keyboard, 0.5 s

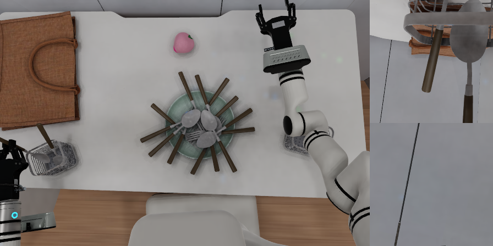R 190 708 443, -13 5 99, 96 -24 14, 62. L -475 681 78, -15 10 98, -98 10 -17, 13. Camera 889, -6 98 18, 100 6 0

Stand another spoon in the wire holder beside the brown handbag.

L> a1 f43 s2 x3
